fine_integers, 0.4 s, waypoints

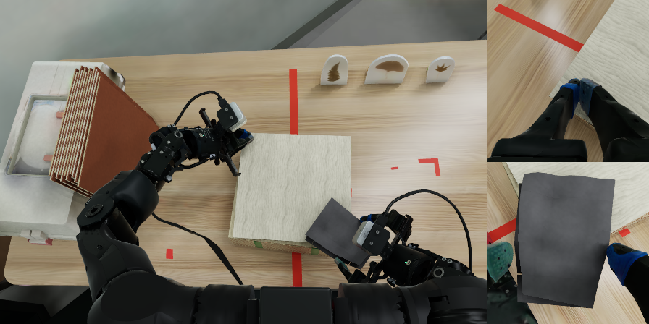R 167 -110 110, 46 61 -64, 83 -55 6, 83. L 390 85 106, 37 -69 -63, -88 -47 0, 0. Camera 1 5 928, 37 10 -92, 2 -99 -11
16744,-11028,10976,-22470,-12444,-10972,8335,38990,8517,10604,21388,-12833,10268,0

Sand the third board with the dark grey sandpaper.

16806,-10974,11075,-22458,-12363,-11048,4980,39296,8482,11186,21276,-12792,10488,0
